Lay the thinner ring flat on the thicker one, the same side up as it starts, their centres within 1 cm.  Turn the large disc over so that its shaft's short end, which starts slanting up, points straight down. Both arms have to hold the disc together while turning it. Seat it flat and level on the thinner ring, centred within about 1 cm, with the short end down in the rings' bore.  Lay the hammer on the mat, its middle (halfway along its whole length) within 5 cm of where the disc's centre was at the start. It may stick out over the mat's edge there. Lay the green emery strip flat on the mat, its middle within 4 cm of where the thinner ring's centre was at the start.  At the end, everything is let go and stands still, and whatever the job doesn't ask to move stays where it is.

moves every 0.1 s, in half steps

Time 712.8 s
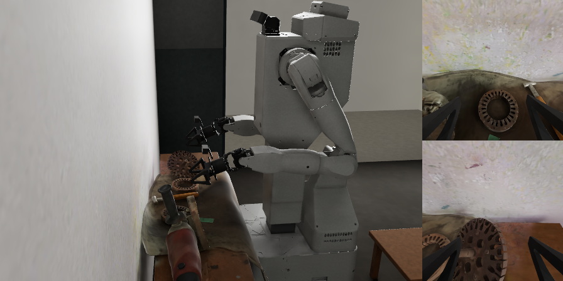C520 R467688759408538489488501599089e625675769 L478681638406534492491500600089e636675658

L501504512497510492466
R498496500 L505512531496520483465
R498494500 L506510543492530475479
R498496500 L507510553491536471500
L506510557489540469500
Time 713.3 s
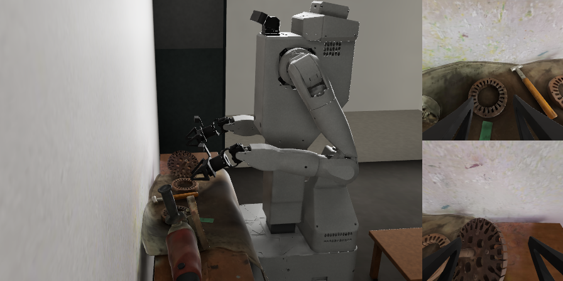C520 R467688759408538489488501599089e625675769 L479685647415551509513504599054e632676644

L507512553487540469500
L507512553487542469500
L507510551487540469500
L507512551487540469500
L518524562484550458500e292328153
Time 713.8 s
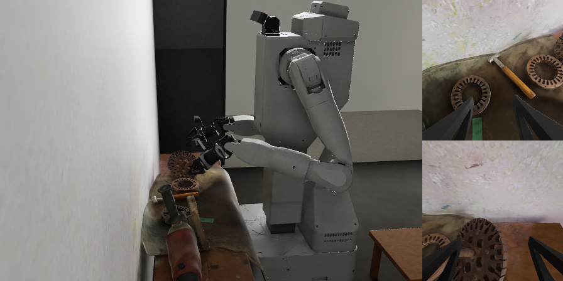C520 R467688759408538489488501599089e625675769 L478684658427564525536505593054e621674620

L524542577481554452500e260316174
L528556583475556447500e229306197
L529576589473550449500e230326250
L533600596473542451500e246356306
L535622608472534455500e267390360
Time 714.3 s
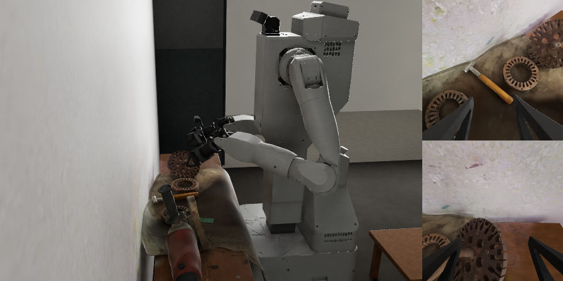C520 R467688759408538489488501599089e625675769 L476683675437567539553501585054e602667599

L534638620472526461500e286420408
L531650632473520465500e302448452
L528654646477516472500e316472491
L522656657480512478500e331494525
L517652667482510484500e346510555
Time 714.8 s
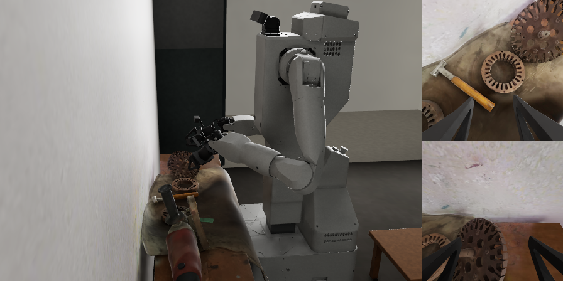C520 R467688759408538489488501599089e625675769 L478694692448575541561499580054e583663594

L512638664485508488500e362520571
L508620662491506493500e379524582
L503588629492504497500e403518569
L497554590e429510551
L492516541
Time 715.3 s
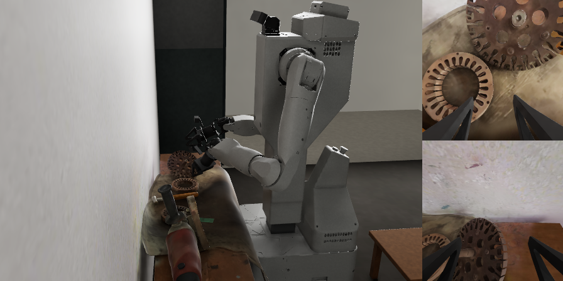C520 R467688759408538489488501599089e625675769 L481715721453580539564500577054e563667606

L488498503
L497506490
L505510492
L504508498
L504504500
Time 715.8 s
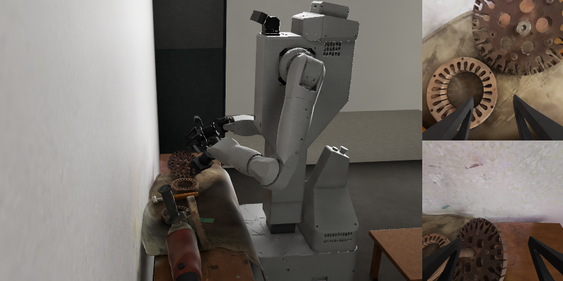C520 R467688759408538489488501599089e625675769 L479715720452579538563501578054e562667607

hold
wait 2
L493512505
L487524507
L483536506e474492501
L487532511e468488501
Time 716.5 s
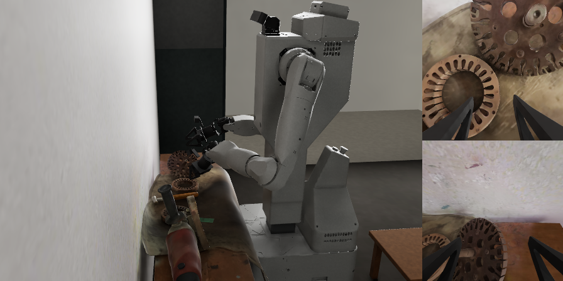C520 R467688759408538489488501599089e625675769 L478721720453580537563501578054e560666608

L483520506
L484514502
L494514503
L498516504e484492496
L500516504e482490494
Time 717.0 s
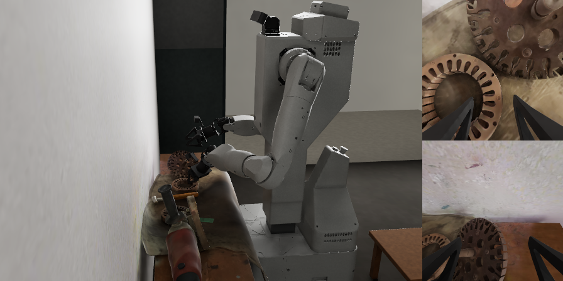C520 R467688759408538489488501599089e625675769 L476725721452579537563501578054e557665608

L496512502
L494510499
L496512500
L498508502
L500504504e488494497
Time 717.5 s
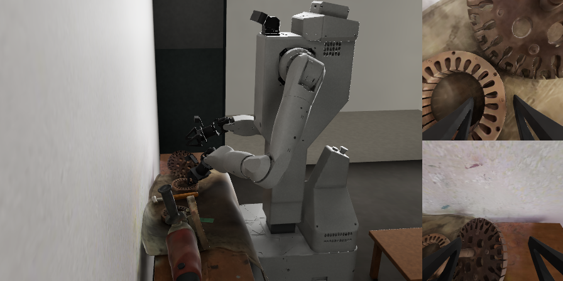C520 R467688759408538489488501599089e625675769 L475728720451579537562502578054e555665608

L502502504e488492495
hold
hold
hold
hold
hold
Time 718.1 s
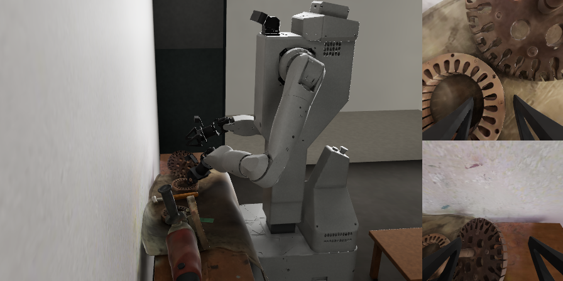C520 R467688759408538489488501599089e625675769 L475728721452579537563502578054e553664608

L502502500502500500460
L502500500502500500460
L502502500500500500461
L502502498498500500471
L502502498500502500472
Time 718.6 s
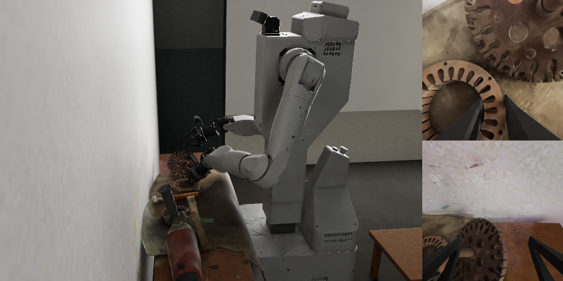C520 R467688759408538489488501599089e625675769 L475727721451579538563501578030e553664607

L502502498500502500472
L500482498
L500460498
L497440490500496500490
L489422489502494502490
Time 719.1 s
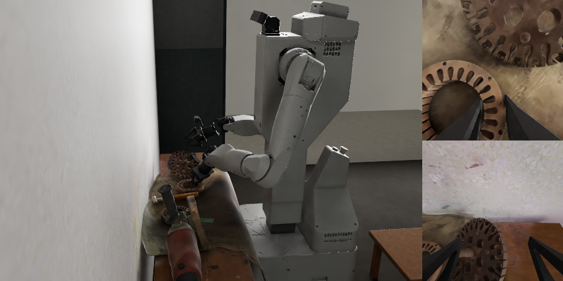C520 R467688759408538489488501599089e625675769 L480727719457582536563499577030e554663606

L466420458503482508490
L448422436505472513490e510480461
L443442404503464514490e525478454
L447464384501462510490
L448468376501458510490
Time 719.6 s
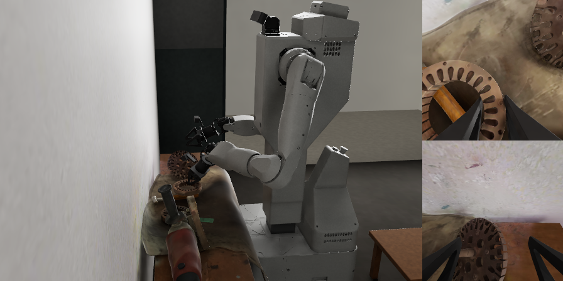C520 R467688759408538489488501599089e625675769 L474719697448582523540500592030e562660596

L452468383501458508490
L453466389501460508490
L453464393503462510490e548502485
L452468395501468510490e548502487
L457478393499470510490
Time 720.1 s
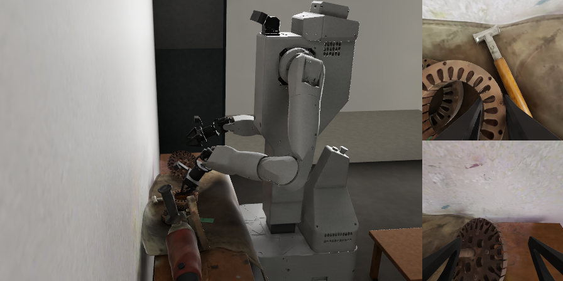C520 R467688759408538489488501599089e625675769 L466717670443582506510499600030e572658590

L467492410499482508490
L466496418499492508490
L462484442499496510490e512490485
L460472456499496512490e508498497
L468470481499498510490
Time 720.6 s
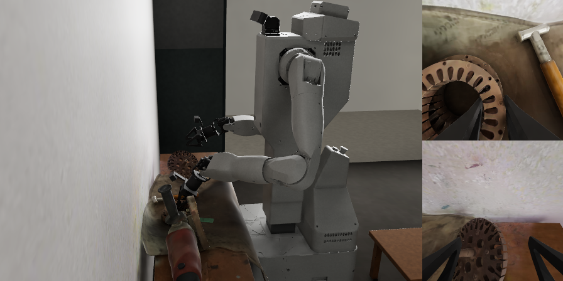C520 R467688759408538489488501599089e625675769 L464721654443582501504501600030e577656586

L478472502501500508490
L477470506501500508490
L474468501501498510490
L472466501501498510490
L472466501501498510490
L476470500499498510490
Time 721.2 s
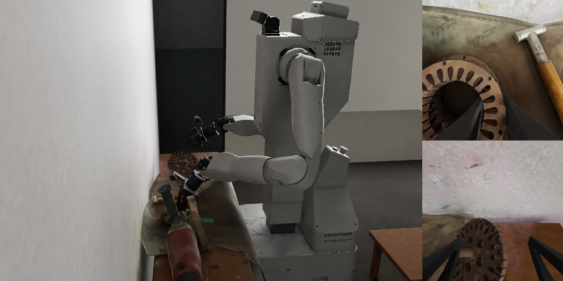C520 R467688759408538489488501599089e625675769 L463721655442582502504500600030e577656586

L482476498499500508490
L488486499
L496496500
hold
hold
L494506497498500496490
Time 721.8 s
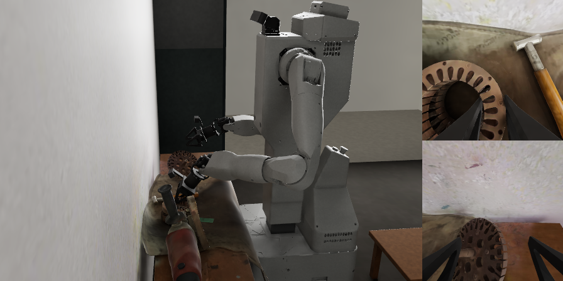C520 R467688759408538489488501599089e625675769 L461718655440580502504500600030e577656586

L490512497499500494490
L490516495499498494490
L492514495
L498512498
L500514500
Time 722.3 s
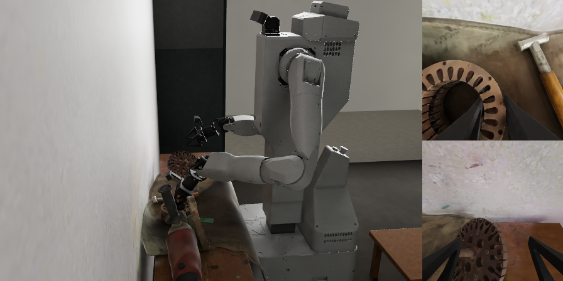C520 R467688759408538489488501599089e625675769 L460721654442582501503501600030e575657588

L500516500e507512513
L502514502e507512513
L506516503
L508518501
L506516499
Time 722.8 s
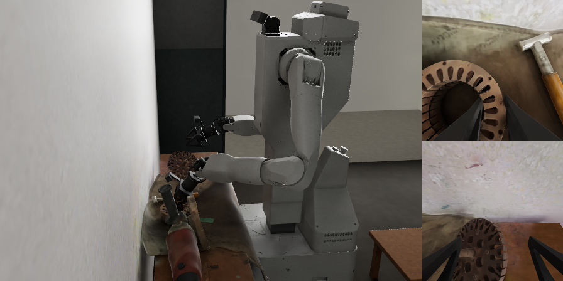C520 R467688759408538489488501599089e625675769 L459722654442582501503501600030e575658589

L506512501
L506510503
L508510503
L506508501
L506508501
L506508501
L506508501
L506508503
L506506501
L504506500
L504506500
L504506500
L504506500
L504504500
L504504500
L504504500
L504504500
L504504500
L502502500
L502502500500502498524
L502502500500502498524
